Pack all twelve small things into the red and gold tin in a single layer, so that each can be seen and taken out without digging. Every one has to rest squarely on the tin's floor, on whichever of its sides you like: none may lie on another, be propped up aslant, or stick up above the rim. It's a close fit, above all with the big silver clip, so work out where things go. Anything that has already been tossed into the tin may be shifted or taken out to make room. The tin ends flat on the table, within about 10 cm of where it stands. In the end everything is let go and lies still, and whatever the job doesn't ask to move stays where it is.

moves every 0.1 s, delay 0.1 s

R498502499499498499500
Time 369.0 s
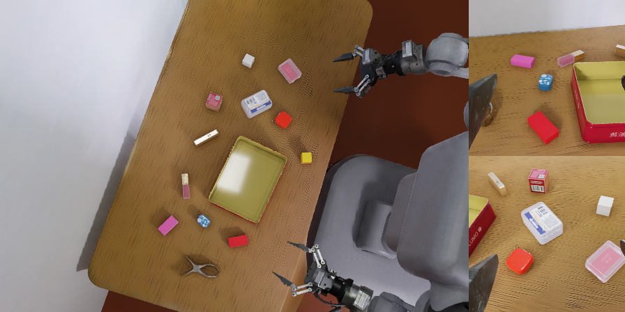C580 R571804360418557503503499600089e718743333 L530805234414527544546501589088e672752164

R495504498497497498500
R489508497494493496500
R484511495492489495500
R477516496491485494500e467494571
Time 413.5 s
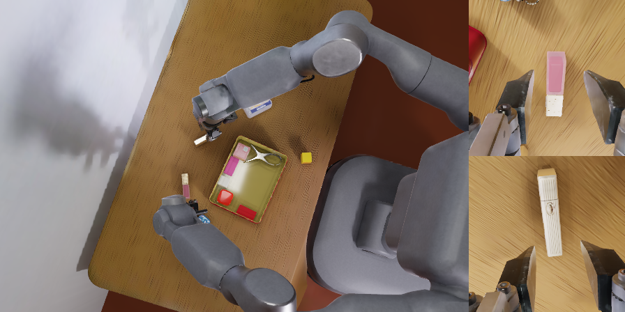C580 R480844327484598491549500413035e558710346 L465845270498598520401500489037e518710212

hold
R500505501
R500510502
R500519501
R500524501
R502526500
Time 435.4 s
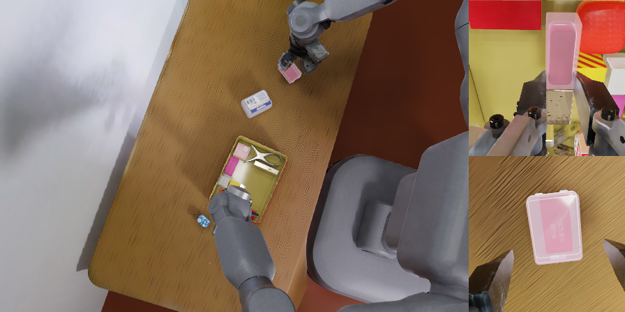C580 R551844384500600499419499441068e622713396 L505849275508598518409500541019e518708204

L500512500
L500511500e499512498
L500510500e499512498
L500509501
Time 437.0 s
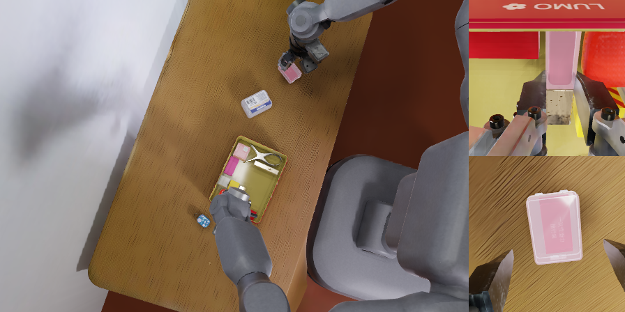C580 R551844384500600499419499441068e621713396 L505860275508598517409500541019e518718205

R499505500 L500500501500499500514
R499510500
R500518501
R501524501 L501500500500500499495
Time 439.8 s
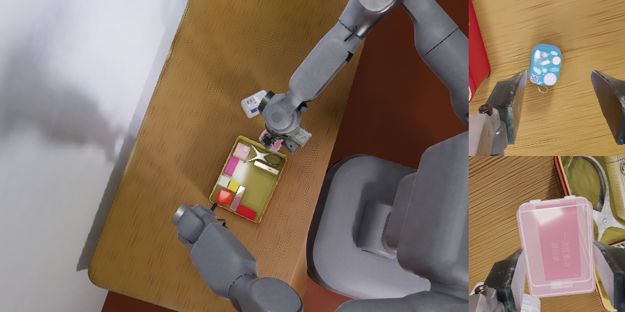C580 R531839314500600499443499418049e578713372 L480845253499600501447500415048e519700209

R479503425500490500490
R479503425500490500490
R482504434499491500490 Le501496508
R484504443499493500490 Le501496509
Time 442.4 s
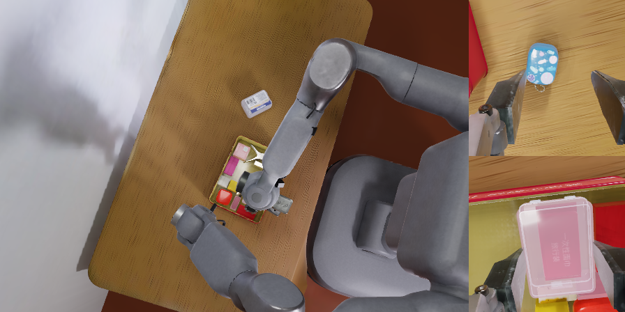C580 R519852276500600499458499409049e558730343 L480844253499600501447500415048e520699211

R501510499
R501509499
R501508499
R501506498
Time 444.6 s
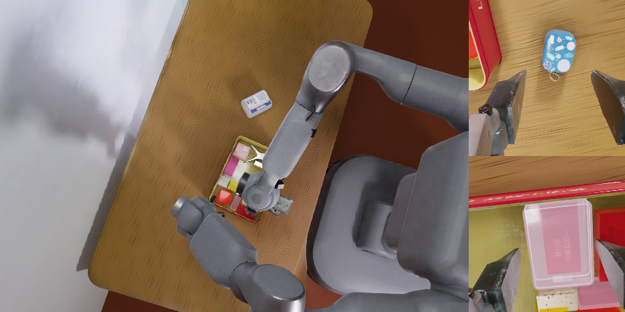C580 R520851277501600499461500408058e559728345 L479844258499600501447500415048e520700215

R499472538500488500500
R499477557500484501523
R500482566500481501523
R503489573501481500516
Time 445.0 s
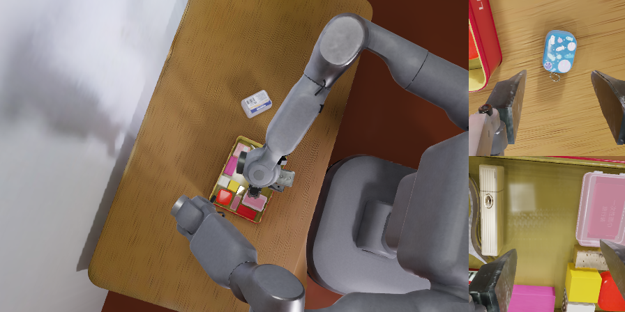C580 R520843296501600499485499401076e565719357 L479844258499600501447500415048e520700215

R503493572500480500505
R504496572500480500500
R504498573501481500500e526481527
R504500571500481500500e513461507
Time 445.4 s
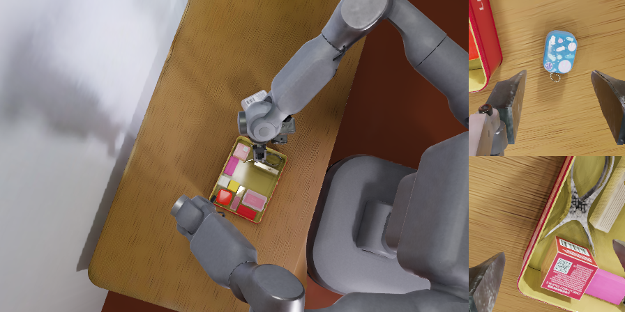C580 R521842324500600498517498401080e575712370 L479844258499600501447500415048e520700215

R502500574501480500500
R501500572503482500500
R502501560502487499500e505482500
R502502538501492500500e496482492
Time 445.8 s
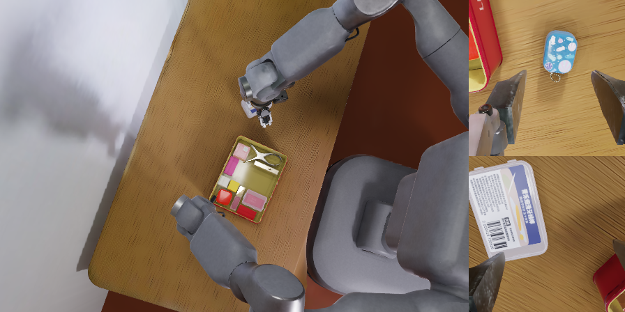C580 R522843349501600498543497410080e579702373 L479844258499600501447500415048e520700215

R499500528502495500500
R499500513501497500500
R498499506e498495496
Re498495496
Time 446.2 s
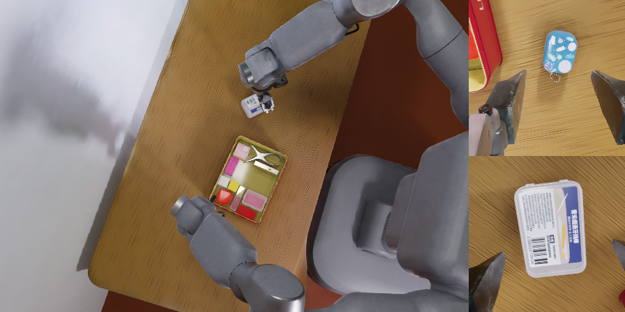C580 R522843356501600500547499412080e578699371 L479844258499600501447500415048e520700215

hold
hold
R499499498
hold
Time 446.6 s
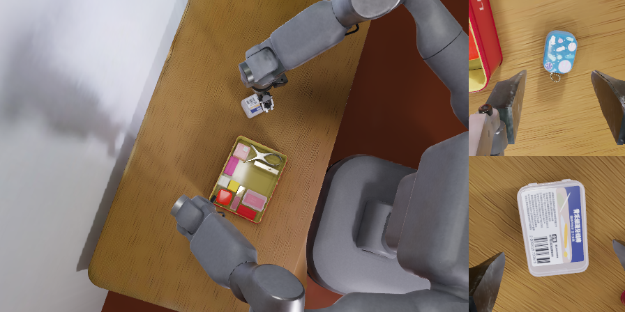C580 R522843356501600500547500412080e578698370 L479844258499600501447500415048e520700215

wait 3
L500506499500504500500
L499511499500508500500
L499520499500509499500
L498526499500509499500
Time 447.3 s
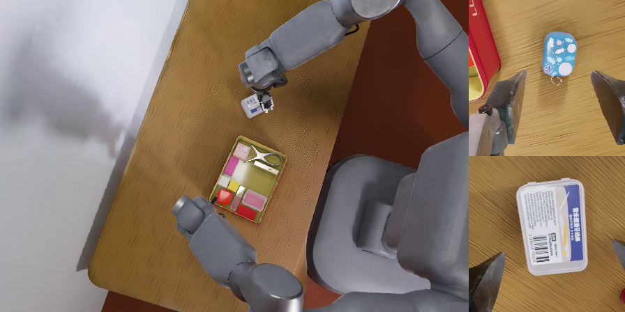C580 R522843356501600500547499412080e578698370 L479848258500600501439501420048e519704216

L499529498499504500500
L500528498
L500521499500500500495
L499514498500500500495
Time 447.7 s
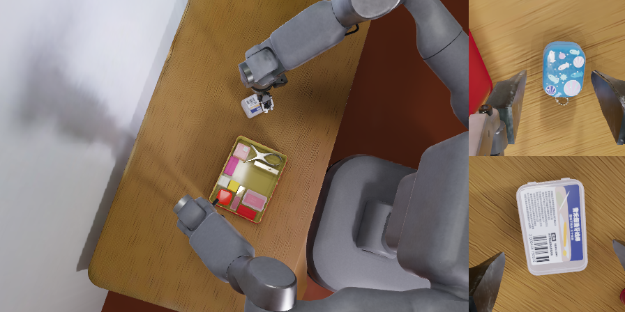C580 R522843356501600500547499412080e578698370 L480859258501600501436501423048e518711218

L497507498500500501475
L498503499500501501477
L499501498500501500484
L499500498500500500492
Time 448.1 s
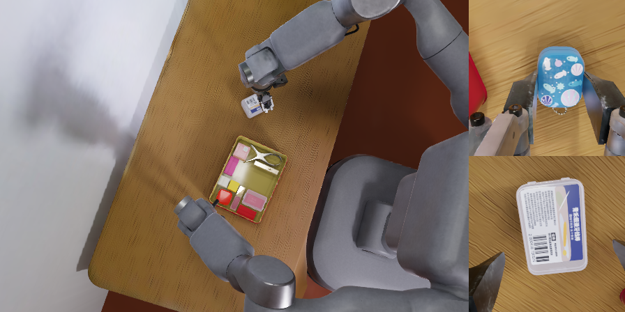C580 R522843356501600500547499412080e578698370 L479861258500600501436501423031e518713218

L499496498500500500492
L499491498499500500492
L500479499
L500469500500502500490
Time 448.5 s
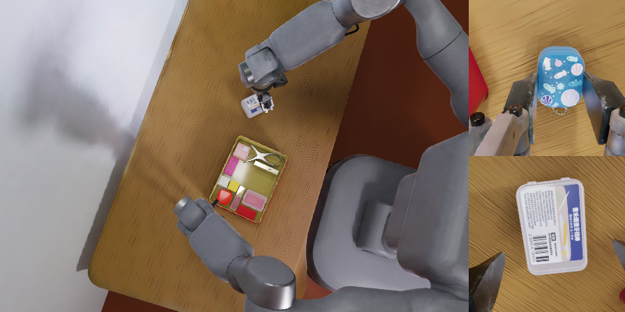C580 R522843356501600500547499412080e578698370 L479857258500600500436500423031e518710218

L504467506501511500490
L509469512500520501490
L519477521500532500490
L525483529500542499490
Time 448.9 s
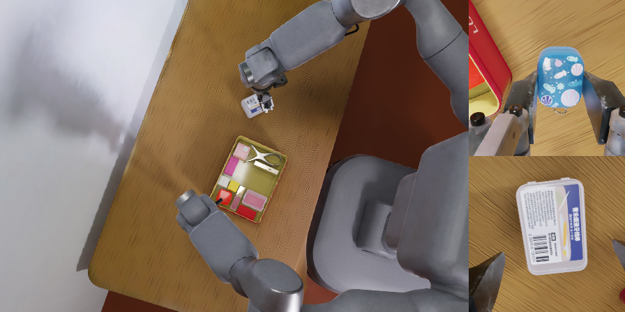C580 R522843356501600500547499412080e578698370 L481845262499600500417499445031e520700220

L529489533500547499490
L529492533500550500490
L529496531500545500490
L529499531499540499490e503501514
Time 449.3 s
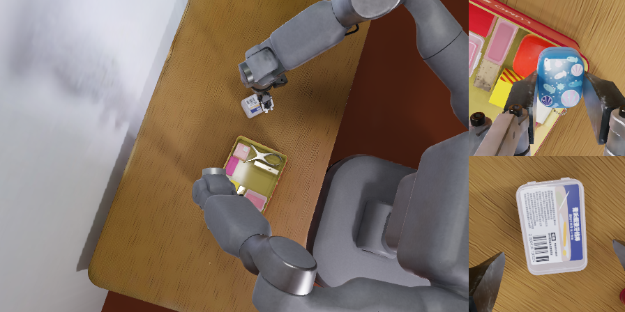C580 R522843356501600500547499412080e578698370 L492842276500600501401500511031e523695229

L528501531499529500490e499509506
L531502538502517499490
L528503532501509499490
L523504526500503499490e497516503
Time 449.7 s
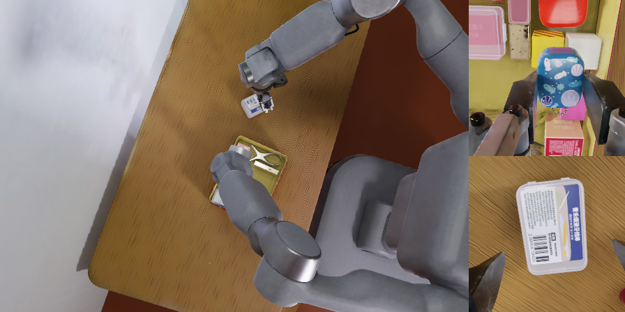C580 R522843356501600500547499412080e578698370 L502842289500600501408500540031e524697234

L515504516e495517496
L511503513
L504501505
hold
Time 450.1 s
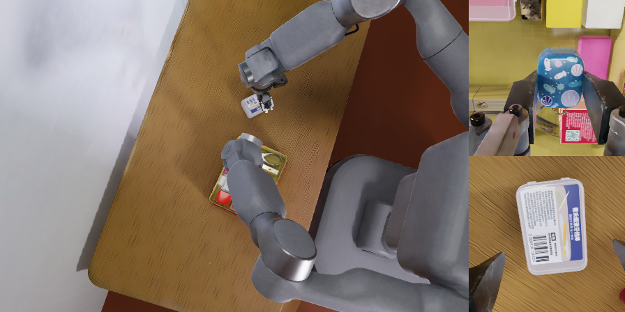C580 R522843356501600500547499412080e578698370 L507844294501600501409500540031e523701234

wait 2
L499501499
L499502497
L499506497
L499510497e494516491
L499516498e494522491
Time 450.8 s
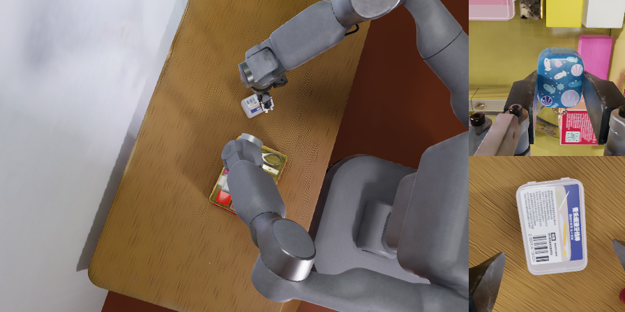C580 R522843356501600500547499412080e578698370 L506846293500600500409500541031e523704234

L502519501
L502519501
L500517500
L499515499e497518496
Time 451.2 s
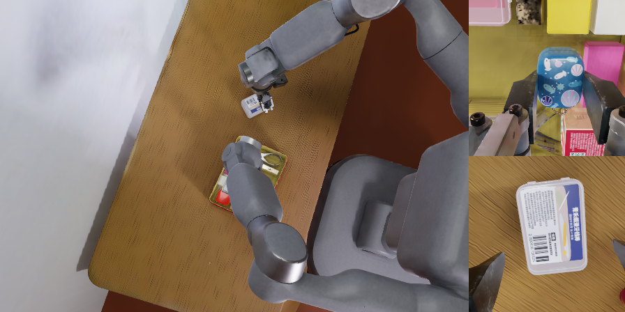C580 R522843356501600500547499412080e578698370 L507853293501600501408500540031e521711233

L499514499e497519494
L501512500
L500510500
L499509500
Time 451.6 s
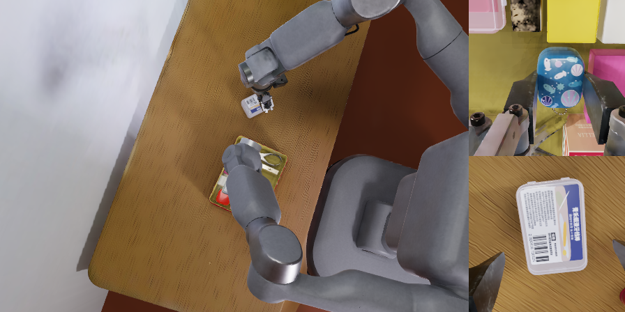C580 R522843356501600500547499412080e578698370 L507857293501600501408500540031e521717232

L500508500
L498506500e499510496
L496503500e499510495
L498501501
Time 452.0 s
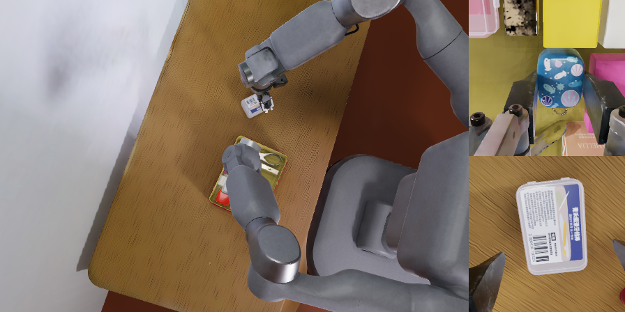C580 R522843356501600500547499412080e578698370 L506860293500600500409500541031e520719232

hold
hold
hold
R500505500 L499500499500500500514
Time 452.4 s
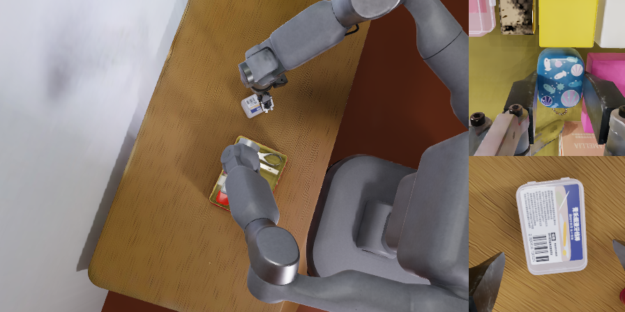C580 R522843356501600500547499412080e577698370 L506860294501600501409500540031e520720231

R500509501 L499500499500500500505
R500517502e486503486
R500523502e481505481
R503524506 L500496500
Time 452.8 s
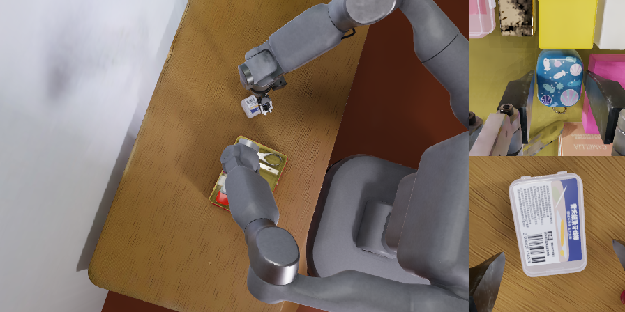C580 R521848355500600499547499412080e575700368 L506860294501600501409500540035e520720231

R504523505 L500491500
R502518503500500499494 L500483499e498492491
R501514502500500500494e489505487 L500478498e497488489
R500508503501500500475e489499486 L497465487
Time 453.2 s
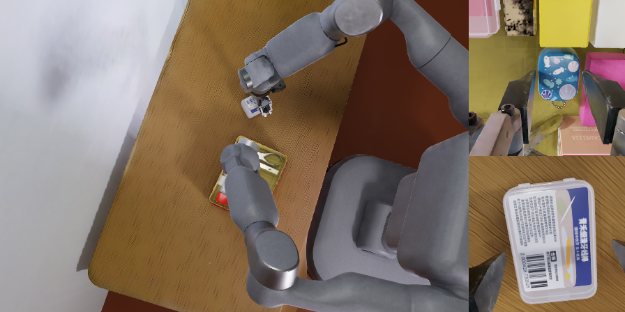C580 R521855355500600498546498411076e571704364 L505854293501600500408500540035e520715226

R502504505502499499478 L495454476
R499500504501500500484 L488457457500500500540
R500499503500500500493 L488465444500500500540
R500495502500500500493 L485478430499500500540
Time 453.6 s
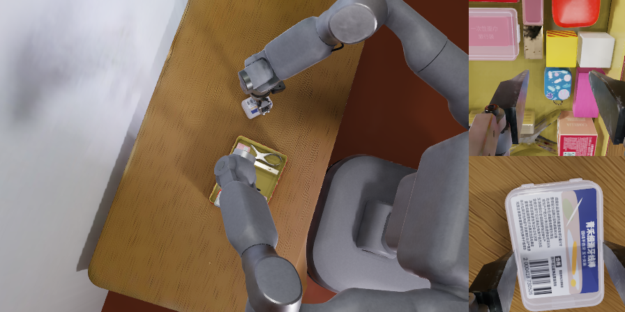C580 R522856355501600499547499412061e569702361 L500838277500600501408500540064e520703212

R499491503500500500493e498489494 L486485427499501500524
R500478500501502500490e500478493 L486492425499500500513e511475454
R500468498501503500490 L485495426500500500505e513480457
R499466481500508501490 L485499434
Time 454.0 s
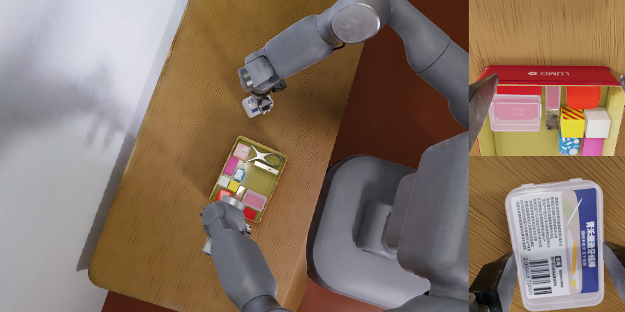C580 R522849354502600499545498411061e569697359 L493834248500600501409499541087e523694193

R500470470501513501490 L488502443
R502477449500518500490e496478482 L494504464
R501482436500522500490e490483475 L496504476
R502489430500523500490 L498502490
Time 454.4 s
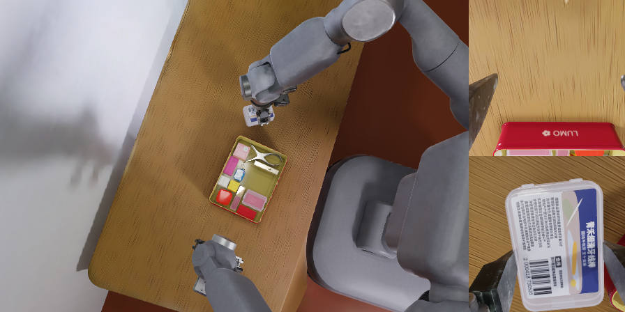C580 R522839337501600500517500402061e568689354 L490835232500600501409500541087e526692183

R503494428500524500490 L499500495
R504498429500524500490
R503501428500524500490e487521490
R504504437500521499490e489530501
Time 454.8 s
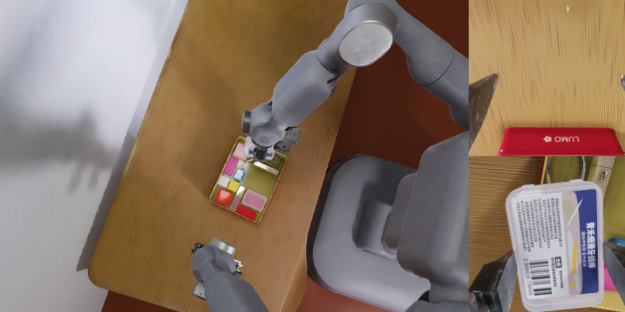C580 R523837309499600502479502402061e563689344 L490835230500600501409500540087e526692182

R505505440497519499490
R501505461498513500490
R501504475499507500490e496523505
R500503491500503500490e500519510
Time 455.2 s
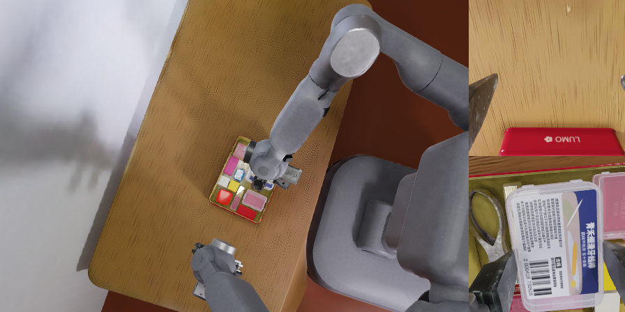C580 R524839292500600500460500408061e560697343 L490835230500600501409500540087e526692182

R500502494
hold
R499501502
hold
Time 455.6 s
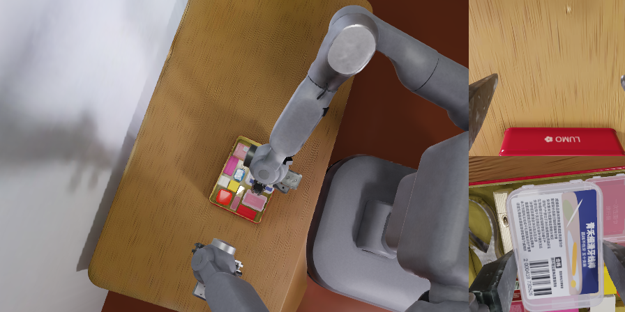C580 R524840291500600499459499409061e560701345 L490835230500600501409500540087e526692182

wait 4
R499504501
R498509502
R499515502e500523509
R501519500e500530510
R503519497
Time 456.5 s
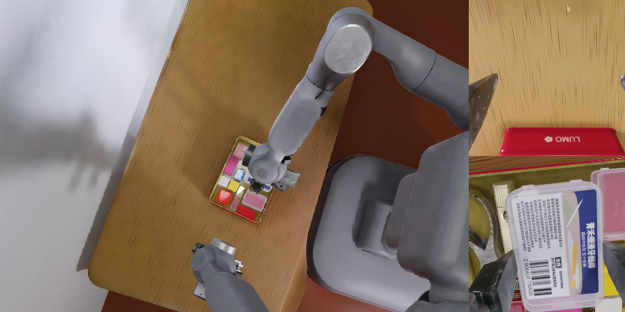C580 R523845292500600499460499408061e559707347 L490835230500600501409500540087e526692182

R502517498
R500515499e501522505
R501514499e502524507
R502512497
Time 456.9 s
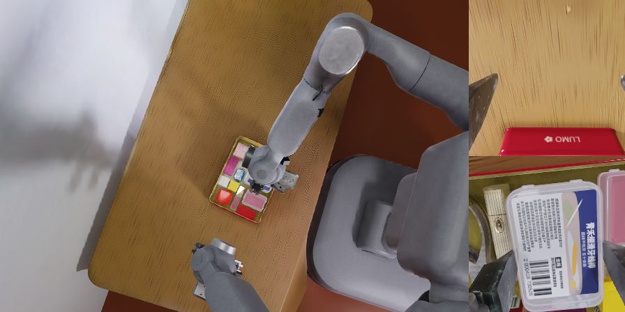C580 R523851291500600499460499408061e560714349 L490835230500600501409500540087e526692182

R501510499
R499508500
R500508500e502515503
R500506499e503515504
